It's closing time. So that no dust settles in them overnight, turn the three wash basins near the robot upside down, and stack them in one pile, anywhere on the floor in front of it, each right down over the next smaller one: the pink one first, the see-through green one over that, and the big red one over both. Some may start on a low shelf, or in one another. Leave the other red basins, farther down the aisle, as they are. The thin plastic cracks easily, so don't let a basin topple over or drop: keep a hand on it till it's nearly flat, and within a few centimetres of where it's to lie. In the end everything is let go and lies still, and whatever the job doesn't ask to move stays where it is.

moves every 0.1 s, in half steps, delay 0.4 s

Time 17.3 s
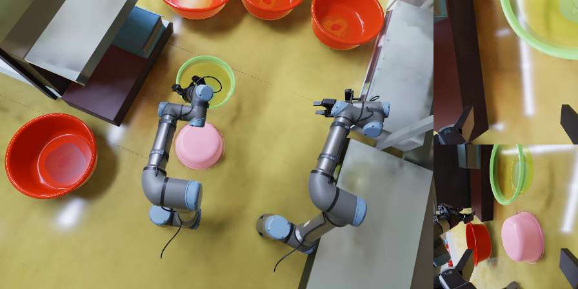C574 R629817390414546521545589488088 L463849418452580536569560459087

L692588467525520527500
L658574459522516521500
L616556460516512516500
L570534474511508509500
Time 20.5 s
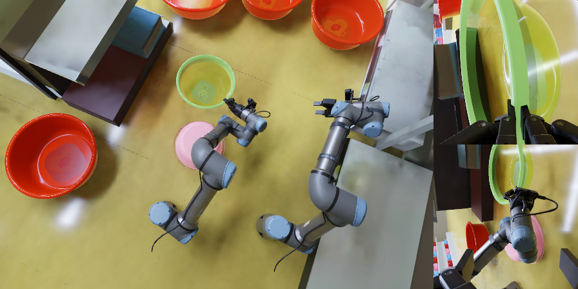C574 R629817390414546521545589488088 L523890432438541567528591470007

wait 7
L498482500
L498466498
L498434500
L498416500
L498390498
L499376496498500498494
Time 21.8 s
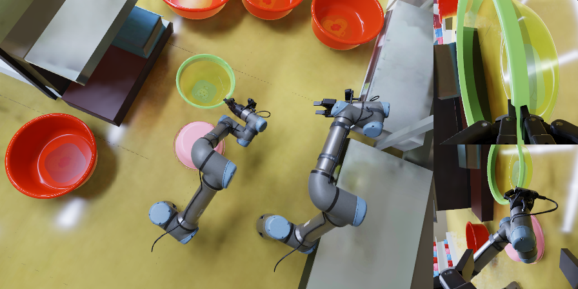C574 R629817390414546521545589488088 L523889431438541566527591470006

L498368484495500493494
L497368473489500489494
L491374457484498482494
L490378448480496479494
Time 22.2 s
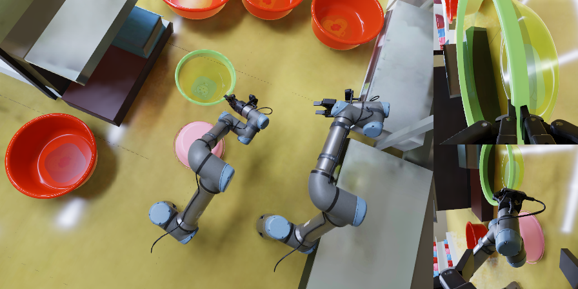C574 R629817390414546521545589488088 L523874431437541566527591469006

L486388434477494475494
L487390428475492473494
L486396420473490470494
L486398418473488470495
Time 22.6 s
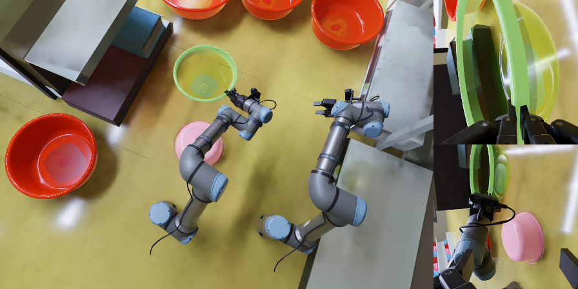C574 R629817390414546521545589488088 L523852426441551562534586462006

L486406418472486468495
L486410420472484468495
L486418420474484467495
L486422420476486467495
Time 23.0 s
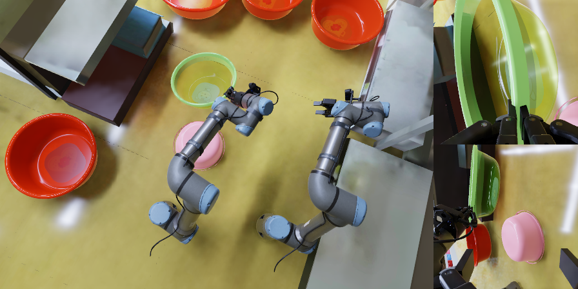C574 R629817390414546521545589488088 L520833412448570549550572451005

L488428420476486465495
L488430422476486465495
L488436422476486465495
L488436422476486465495
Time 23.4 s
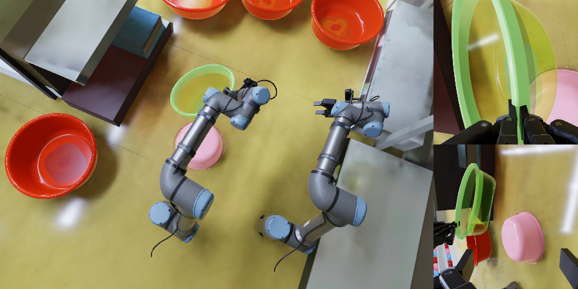C574 R629817390414546521545589488088 L518818398460586531567551446005

L490440422476486463495
L490442422478486463495
L489444424480486463495
L489444424480486463495
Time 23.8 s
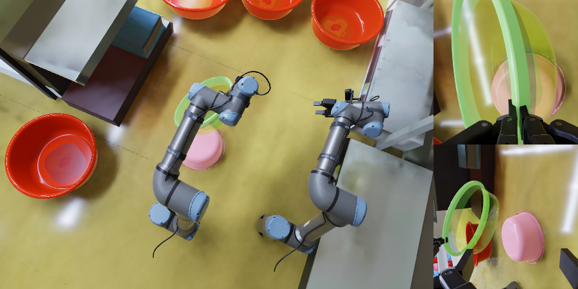C574 R629817390414546521545589488088 L516806383478597514580526446005

L489446424481486461495
L489448424483486462495
L489450424483486462495
L489452426483486460495
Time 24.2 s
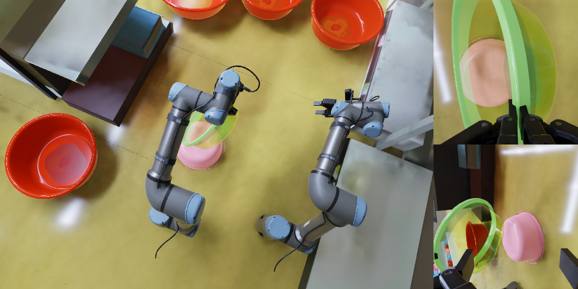C574 R629817390414546521545589488088 L515796370500600499588499452004

L491452426483488460496
L491452426485488460496
L493460441490490468496
L494470453491490473496
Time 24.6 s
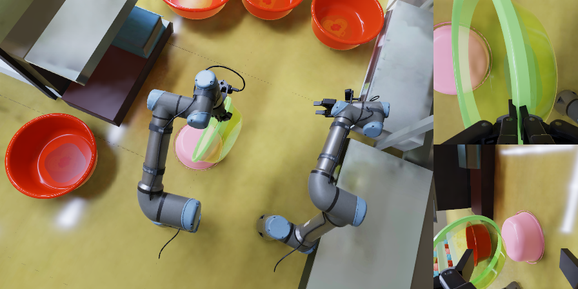C574 R629817390414546521545589488088 L513787356525596488588473462004

L497484475496494485496
L500492488499498494496
hold
hold
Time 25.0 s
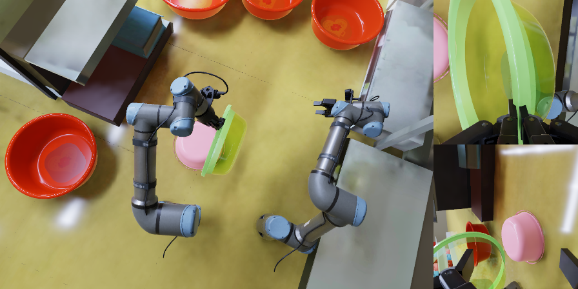C574 R629817390414546521545589488088 L511779345547587483582450471004

hold
hold
L495510507498500498496
L482540530493500491496
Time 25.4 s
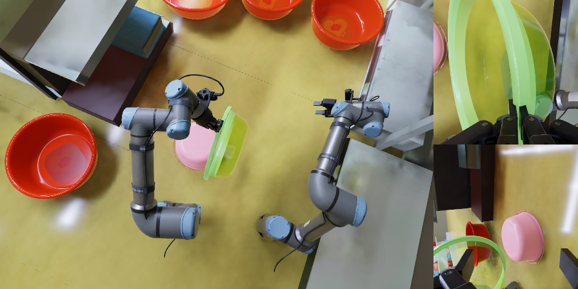C574 R629817390414546521545589488088 L511778342551584483580446473004

L463586558486498482496
L441630581481496471496
L424660589480492463496
L409676585481486455496
L401680570486480450496
L401674550492474449496
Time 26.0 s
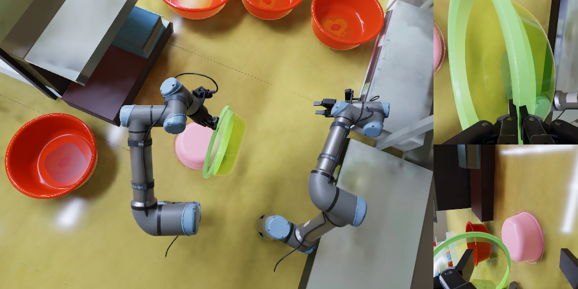C574 R629817390414546521545589488088 L507788349557579479576439477004

L409660533498472451496
L425634517501472458496
L442602509502474468496
L466562502502482480496
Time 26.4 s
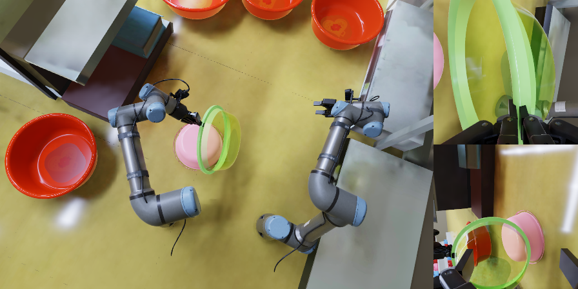C574 R629817390414546521545589488088 L490819363579558478557419490004

L484528500501492490496
L496506500
hold
hold
